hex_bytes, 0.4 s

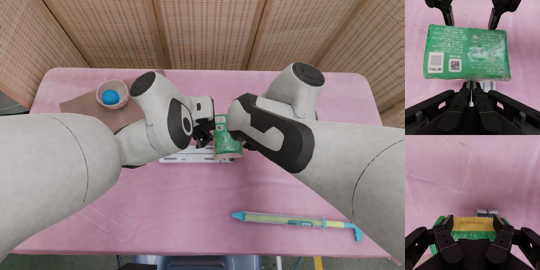R 149 656 266, -18 98 0, 4 1 -100, 68. L 27 658 259, 46 89 -1, 4 -4 -100, 2. Camera 762, 1 93 37, 100 -1 0

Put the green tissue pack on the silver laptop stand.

5948A687380E80783C33C5E08956D37DE807834FF1
